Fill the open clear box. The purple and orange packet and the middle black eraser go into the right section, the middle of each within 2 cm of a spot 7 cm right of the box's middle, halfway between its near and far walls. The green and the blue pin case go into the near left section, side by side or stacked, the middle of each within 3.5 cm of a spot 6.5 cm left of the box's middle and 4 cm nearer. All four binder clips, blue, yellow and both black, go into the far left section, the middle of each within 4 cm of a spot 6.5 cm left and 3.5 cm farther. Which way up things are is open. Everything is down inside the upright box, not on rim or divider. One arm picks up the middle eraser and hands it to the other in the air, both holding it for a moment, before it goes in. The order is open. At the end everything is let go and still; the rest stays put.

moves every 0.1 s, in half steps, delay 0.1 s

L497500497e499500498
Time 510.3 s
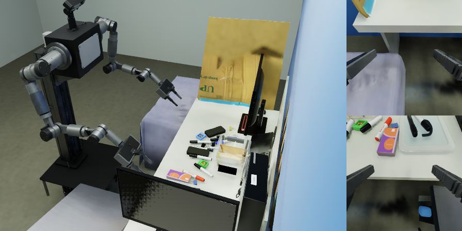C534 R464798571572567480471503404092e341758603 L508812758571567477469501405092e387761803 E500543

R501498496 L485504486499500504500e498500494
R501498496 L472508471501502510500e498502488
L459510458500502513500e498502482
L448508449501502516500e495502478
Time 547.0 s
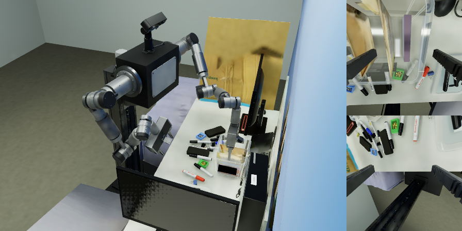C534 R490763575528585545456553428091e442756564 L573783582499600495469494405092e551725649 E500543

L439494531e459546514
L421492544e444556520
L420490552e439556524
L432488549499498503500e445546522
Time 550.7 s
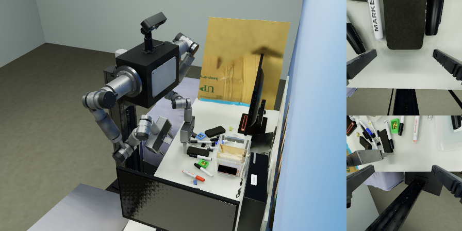C534 R490763575528585545456553428091e442756564 L518811628500600500470500405087e495757689 E500543

L502502499500498500488
L500502500e479492492
L500506500e474490493
L498506501
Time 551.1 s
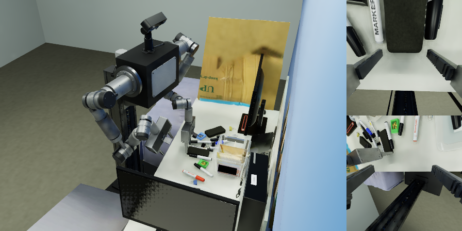C534 R490763575528585545456553428091e442756564 L519812628501600499471500404072e494756688 E500543

L500510500
L500514500
L500514500e486494497
L500510500e482492494
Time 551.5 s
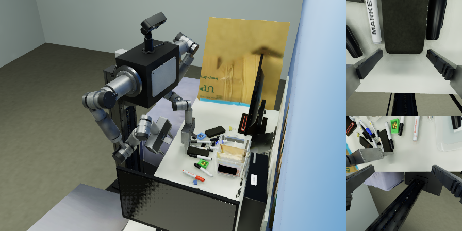C534 R490763575528585545456553428091e442756564 L519814628500600499471500404072e492756689 E500543

L499508498
L500508500
L500508500
L500508500
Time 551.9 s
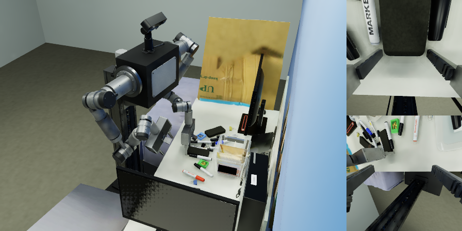C534 R490763575528585545456553428091e442756564 L519816628500600499471499404072e490755689 E500543

L500508500
L502504499501500502492e491494494
L506500499501500502492e492494491
L508500497
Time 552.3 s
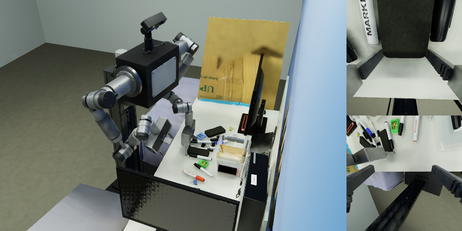C534 R490763575528585545456553428091e442756564 L519817628500600500471500404066e490755688 E500543

L506500499
L506500499
L508500497
L507500496
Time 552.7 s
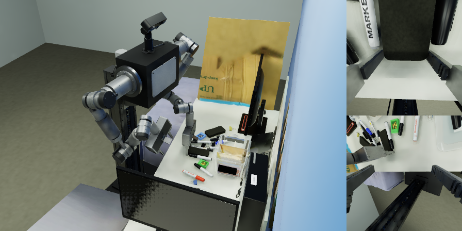C534 R490763575528585545456553428091e442756564 L520817628499600500471500404064e490755687 E500543

L505500497
L504500500
L504500500
L503500498500500500460
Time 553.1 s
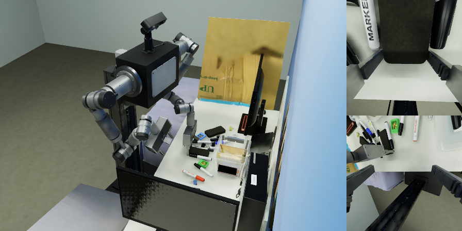C534 R490763575528585545456553428091e442756564 L521817627499600500471500404064e491755687 E500543

L502500499500500500460
L500500500500500500460
L500500500500500500460
L500500500500500500460
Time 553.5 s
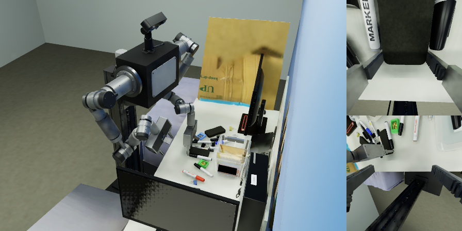C534 R490763575528585545456553428091e442756564 L522817627499600500471500404058e491755686 E500543

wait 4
L501482497e502500496
L501444497e511498484
L500418500e517498478
L499434503e513498480
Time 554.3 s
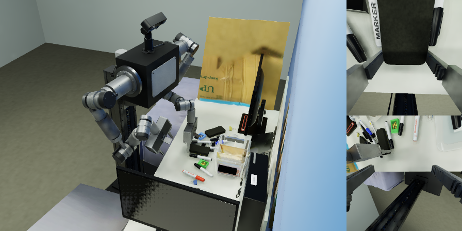C534 R490763575528585545456553428091e442756564 L522810627499600500471500404058e492755685 E500543

L500472500e505498492
L500496500
hold
hold
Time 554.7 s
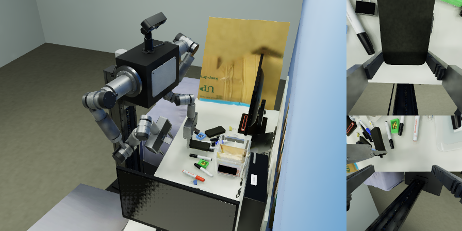C534 R490763575528585545456553428091e441756564 L522804627499600500471500404058e494755683 E500543

hold
R504500500502502496500e489502505
R517500497507506484500e465506515
R527500486511512472500e439508526
R527500471510518468500e422508534
R520498460507522470500e418502535
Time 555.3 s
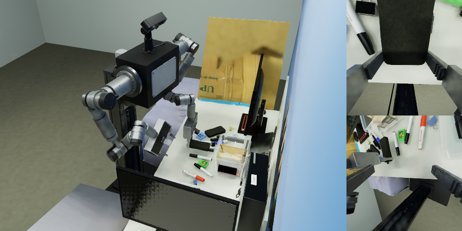C534 R494763573543577547460564434091e434757568 L522804627499600500471500404058e494755683 E500543

R510496456503520475500e429498530
R504498469499514484500e453496520
R500500488500506496500e481498507
hold
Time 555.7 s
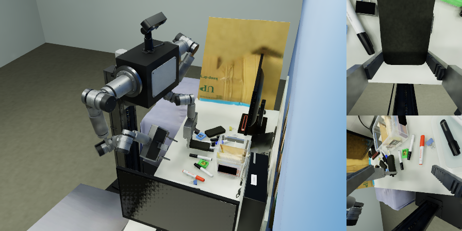C534 R497763565560568542463571440091e421757573 L522804627499600500471500404058e494755683 E500543

hold
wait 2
L494498483494502501490e499498498
L475488440479508508490e500498496
L449474395463516516490e502498492
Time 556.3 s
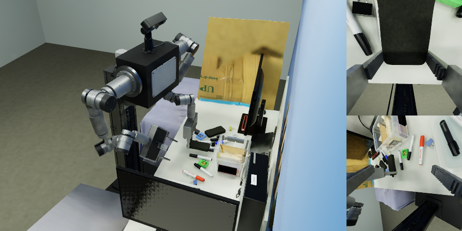C534 R497763565561568542463571440091e421757573 L520804624498600496470496405058e494755682 E500543

L429450363450522522490e503496489
L414424351441522527490e502496487
L407400355440520528490e502496487
L414390377445518525490e503496489
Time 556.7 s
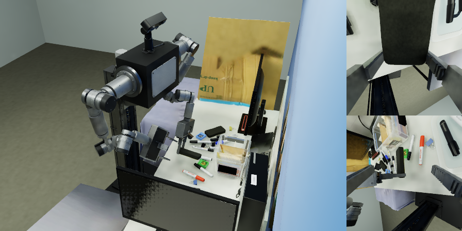C534 R497763565561568542463571440091e421757573 L504791594477589460461455420057e494754680 E500543

L433402412454514521490e502496492
L460436452473508514490e500498496
L485476483492502505490e501498497
L496496498
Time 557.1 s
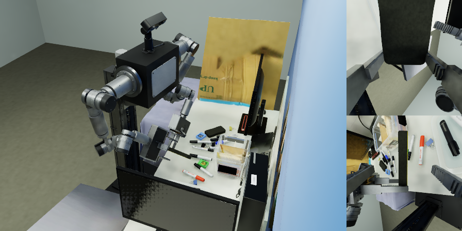C534 R497763565561568542463571440091e421757573 L492774578463571441463430439057e494753678 E500543

hold
hold
hold
R505504504500500500460
R510510508500500500460
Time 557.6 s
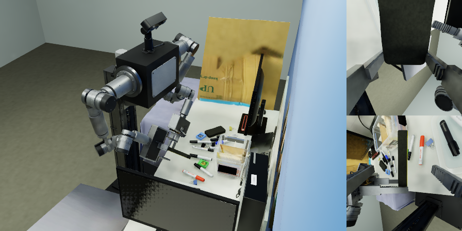C534 R497763565561568542463571440086e420757573 L492774578463571440463430439057e494753678 E500543

R510510508500500500460
R510510508500500500472
R509508506500500500485
R506508506500500500495
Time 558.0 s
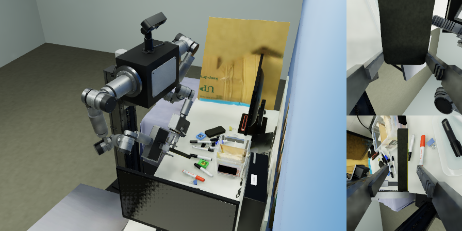C534 R499765567561568542463571440043e419756575 L492774578463571440463430440057e494753678 E500543

R506506506
R506506506
R504504502
R502502503
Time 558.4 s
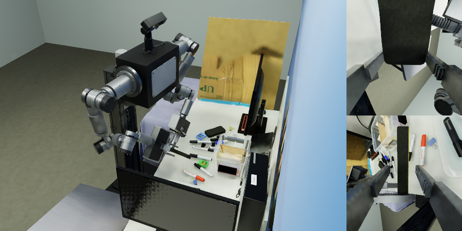C534 R500766568561568542463571440041e418756577 L492774578463571440463430440057e494753678 E500543

R505504504
R505506504
R505506504
R505504504
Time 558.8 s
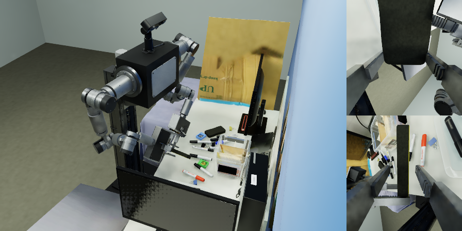C534 R501767568561568542463571440040e418756578 L492774578463571440463430440057e494753678 E500543

R504504502
R506506501
R507506503
R505504504
